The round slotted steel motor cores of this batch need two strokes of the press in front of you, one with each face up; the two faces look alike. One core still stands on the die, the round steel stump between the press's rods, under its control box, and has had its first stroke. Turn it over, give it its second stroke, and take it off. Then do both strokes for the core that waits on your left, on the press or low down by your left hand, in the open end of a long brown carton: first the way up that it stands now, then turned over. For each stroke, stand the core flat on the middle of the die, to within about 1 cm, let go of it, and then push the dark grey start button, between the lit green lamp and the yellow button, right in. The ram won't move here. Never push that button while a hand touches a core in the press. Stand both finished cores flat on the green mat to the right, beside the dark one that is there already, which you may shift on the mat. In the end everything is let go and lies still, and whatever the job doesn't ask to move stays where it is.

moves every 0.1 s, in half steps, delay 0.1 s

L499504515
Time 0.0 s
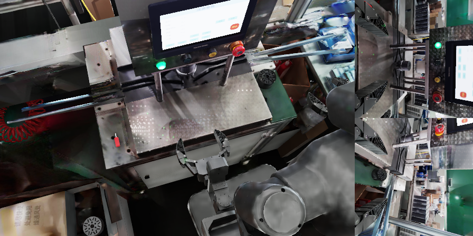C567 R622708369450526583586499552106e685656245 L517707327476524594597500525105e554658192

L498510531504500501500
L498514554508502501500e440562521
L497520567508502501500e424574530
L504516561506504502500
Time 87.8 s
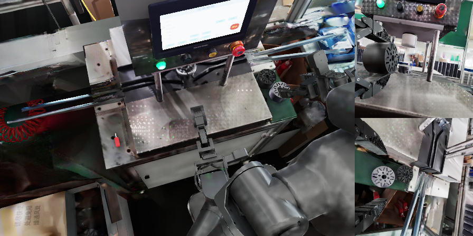C567 R611741387468579552586501550106e708669328 L520726352483500598505600501074e503684224

L499508496488498564490e511516510
L497508497489498562490e512512508
L493502495491496550490
L491502497489496560490
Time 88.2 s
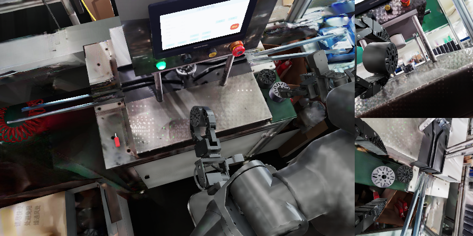C567 R611741387468579552586501550106e708669328 L521727352483501599454588491074e504687227

L495500496491498550490
L491498497491498562490
L489498496493498550490
L488496498490498569490
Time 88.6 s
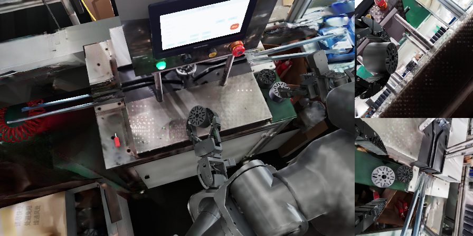C567 R611741387468579552586501550106e708669328 L522728352483503599426565485074e504687228

L486504497493496563490
L484512498497498545490e508504496
L484522498496496535490
L486520497496496535490
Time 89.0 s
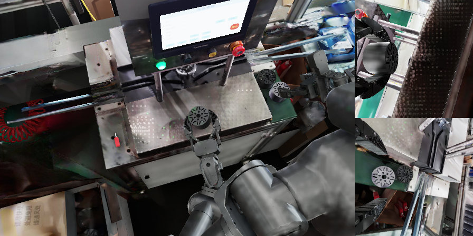C567 R611741387468579552586501550106e708669328 L521730352483502599405527483074e503687229

L486520497496498535490
L487518500497498533490
L489522500499496521490
L492530499501496509490
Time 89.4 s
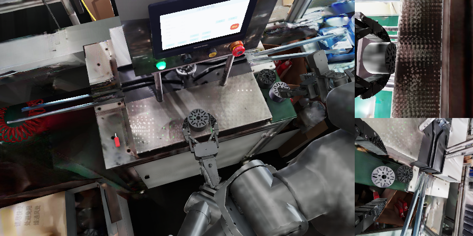C567 R611741387468579552586501550106e708669328 L520736352483502598402502483074e504688229

L492518497
L496506499
L500500500
L501504496
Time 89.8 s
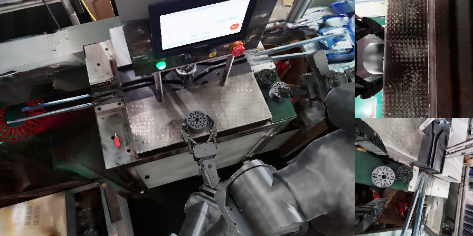C567 R611741387468579552586501550106e708669328 L519741352482502598402498482074e506690231

L500506494
L501510492499500497490
L501514492
L500518489
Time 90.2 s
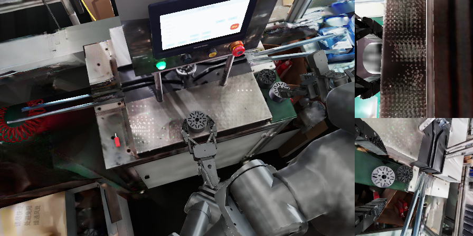C567 R611741387468579552586501550106e708669328 L520741352482501598402499482074e507691231

L500522487495498496490
L500522487494498498516e492496504
L500522487494498498516e492496504
L500518487494500498513
